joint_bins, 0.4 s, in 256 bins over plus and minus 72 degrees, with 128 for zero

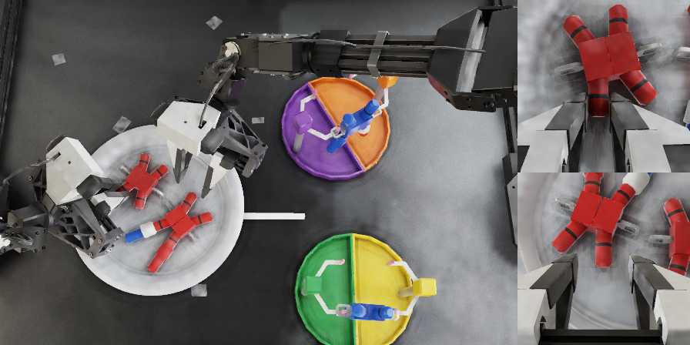R joints -20 43 -15 50 63 -104, 43 94 50, -60 35 -72, 51 86 0, 36. L joints -18 3 71 100 34 -154, 41 207 17, 42 -49 -76, -75 -66 1, 13. Camera -160 2 802, 28 0 -96, 0 -100 0

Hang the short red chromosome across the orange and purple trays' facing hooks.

129 129 129 129 126 127 105 125 109 126 93 130 165 0
